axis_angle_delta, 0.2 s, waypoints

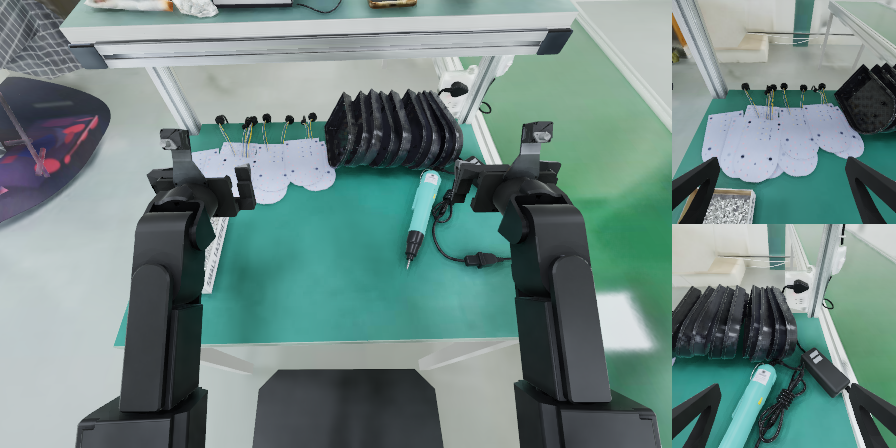R 555 -231 190, 92 -1 -39, 0 -100 1, 99. L 549 227 192, 93 0 -38, 0 -100 2, 99. Base. Camera 218 24 581, 50 1 -87, 0 -100 -1

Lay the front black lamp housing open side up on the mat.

right rotation: 0.00 1.00 -0.01 0.1
left position: 0.0 0.0 0.0
base: 0.8 -0.6 0.0
